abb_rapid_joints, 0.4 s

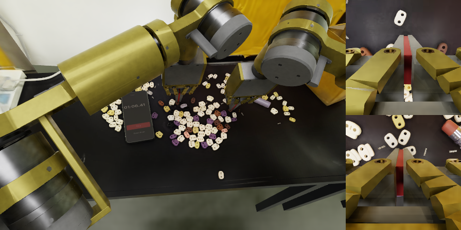R joints -45 113 -150 56 17 -90 -121, 556 -60 19, 23 1 -97, 4 -100 0, 0. L joints -141 -110 149 -48 -25 86 -58, 587 93 22, 20 0 -98, 2 -100 0, 0. Camera 207 141 559, 51 -5 -86, -5 -100 2
T_ROB_R: MoveAbsJ [-44.7,112.6,-150.5,55.6,17.4,-89.8,-120.8], vmax, fine, tool0;
T_ROB_R: g_MoveTo 0.0;
T_ROB_L: MoveAbsJ [-141.3,-109.9,149.1,-48.1,-24.6,86.0,-57.6], vmax, fine, tool0;
T_ROB_L: g_MoveTo 0.0;

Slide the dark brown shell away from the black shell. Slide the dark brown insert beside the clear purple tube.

T_ROB_R: MoveAbsJ [-42.6,114.7,-150.6,49.9,17.8,-90.2,-106.3], vmax, fine, tool0;
T_ROB_L: MoveAbsJ [-143.4,-112.1,148.2,-41.9,-25.2,83.0,-55.7], vmax, fine, tool0;
